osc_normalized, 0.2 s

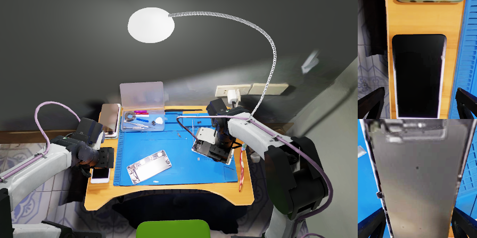R 322 -176 28, -2 -1 -100, 93 -37 -1, 70. L 264 258 39, 19 2 -98, 8 -100 0, 79. Camera 19 -34 834, 47 2 -88, 3 -100 0

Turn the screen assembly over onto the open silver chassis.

[-0.009, 0.062, 0.230, 0.136, -0.026, 0.025, -0.46, 0.033, -0.058, 0.182, -0.089, -0.108, -0.117, -0.81]
